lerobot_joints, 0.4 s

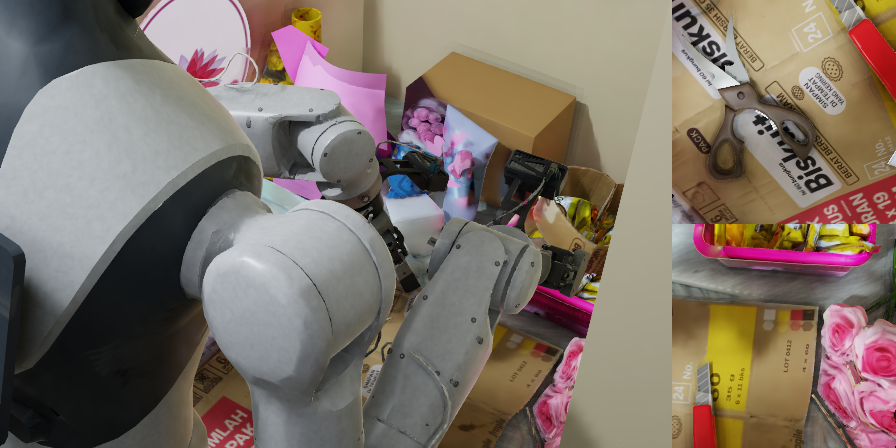R joints -89 -79 92 -126 -77 -2 63, 459 -242 260, 80 12 -58, 14 -99 -1, 121. L joints 33 -80 -20 -89 44 44 -75, 407 -57 181, 30 -19 -94, -42 -91 5, 121. Camera -407 -591 1096, 60 46 -66, 61 -79 0
{"right_j1.pos": -89.1, "right_j2.pos": -79.1, "right_j3.pos": 92.2, "right_j4.pos": -125.5, "right_j5.pos": -76.9, "right_j6.pos": -2.2, "right_j7.pos": 62.9, "right_grip.pos": 100, "left_j1.pos": 33.0, "left_j2.pos": -80.5, "left_j3.pos": -19.5, "left_j4.pos": -89.5, "left_j5.pos": 43.6, "left_j6.pos": 43.8, "left_j7.pos": -75.3, "left_grip.pos": 100}

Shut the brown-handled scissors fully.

{"right_j1.pos": -89.1, "right_j2.pos": -79.1, "right_j3.pos": 92.2, "right_j4.pos": -125.5, "right_j5.pos": -76.9, "right_j6.pos": -2.2, "right_j7.pos": 62.9, "right_grip.pos": 100, "left_j1.pos": 30.6, "left_j2.pos": -80.1, "left_j3.pos": -16.3, "left_j4.pos": -88.1, "left_j5.pos": 42.5, "left_j6.pos": 45.8, "left_j7.pos": -75.7, "left_grip.pos": 100}
